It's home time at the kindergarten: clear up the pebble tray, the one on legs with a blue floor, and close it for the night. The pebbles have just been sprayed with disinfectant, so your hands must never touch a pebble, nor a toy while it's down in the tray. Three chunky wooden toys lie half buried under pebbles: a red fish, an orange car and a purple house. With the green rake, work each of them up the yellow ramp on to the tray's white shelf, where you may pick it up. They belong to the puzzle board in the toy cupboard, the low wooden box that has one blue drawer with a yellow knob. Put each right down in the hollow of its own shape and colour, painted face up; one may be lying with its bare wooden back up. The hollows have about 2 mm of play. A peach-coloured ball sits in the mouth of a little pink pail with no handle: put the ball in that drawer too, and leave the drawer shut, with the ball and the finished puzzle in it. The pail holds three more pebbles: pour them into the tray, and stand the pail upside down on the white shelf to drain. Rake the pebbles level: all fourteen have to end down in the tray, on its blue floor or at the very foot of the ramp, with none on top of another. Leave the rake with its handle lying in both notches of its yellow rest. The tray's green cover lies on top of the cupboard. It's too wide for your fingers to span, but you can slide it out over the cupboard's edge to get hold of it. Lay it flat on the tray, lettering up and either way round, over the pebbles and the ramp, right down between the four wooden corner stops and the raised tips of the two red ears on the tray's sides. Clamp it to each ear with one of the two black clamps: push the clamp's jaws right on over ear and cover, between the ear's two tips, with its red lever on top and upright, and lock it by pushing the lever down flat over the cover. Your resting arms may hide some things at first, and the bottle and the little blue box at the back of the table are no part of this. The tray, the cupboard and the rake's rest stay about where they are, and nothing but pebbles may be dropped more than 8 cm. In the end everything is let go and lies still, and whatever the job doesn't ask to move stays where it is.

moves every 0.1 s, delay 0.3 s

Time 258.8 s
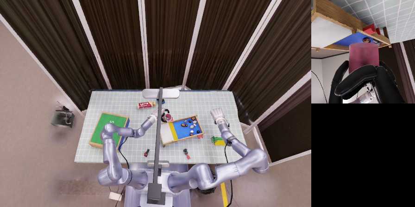C559 R605780380483598497484500599044e614696286 L520794391581554475538485591060e429726339

L520501492505514513490
L519500493505514513490
L518502492505514512490
L518502493505514512490
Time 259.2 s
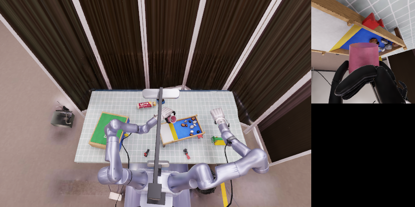C559 R605780380483598497484500599044e614696286 L528794387563569465558488581060e439718341

L517503492506514512490
L516504491507514511490
L513505492509513510490
L511505493511512510490
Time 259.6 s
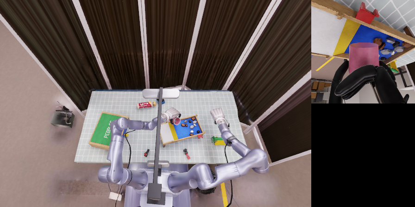C559 R605780380483598497484500599044e614696286 L536795384542582461574493566060e449711341

L509505494512511509490
L508505495512511508490
L506505495513510507490
L506505495514510507490
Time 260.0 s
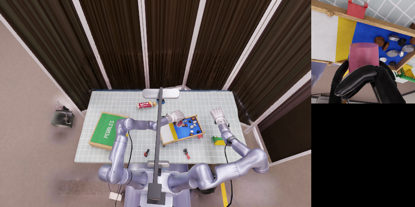C559 R605780380483598497484500599044e614696286 L541797381523592467586497551060e458709340

L505505495515510507490
L505505495515510506490
L504504495514510506490
L504503496514510506490
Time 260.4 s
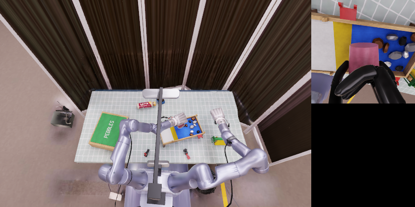C559 R605780380483598497484500599044e614696286 L543799379509598484593497537060e464709338

L504502497514509505490
L503503497514508504490e505509499
L502502498513507503490e503510499
L501502499512506501490
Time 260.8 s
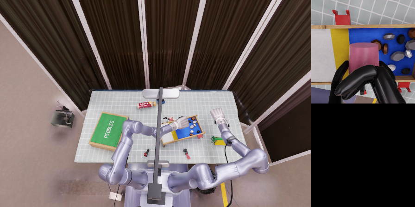C559 R605780380483598497484500599044e614696286 L545800378500600504597499523060e468710336

L500500501511506501490
L499501500510505502490
L499500502509504501490
L499501501508504501490
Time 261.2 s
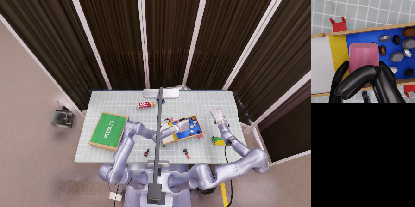C559 R605780380483598497484500599044e614696286 L546801377498597523599499513060e470714336

L498501504509503501490
L498501504508503501490
L498501503508503500490
L498500504508503500490
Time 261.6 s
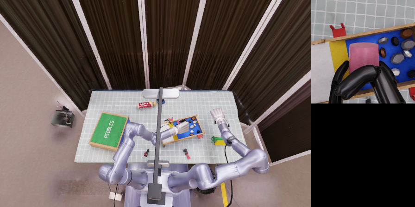C559 R605780380483598497484500599044e614696286 L546801378498593536600499507060e471717335

L498501504508502501490
L498500505509502501490
L498500505508502500490
L497501505508502500490
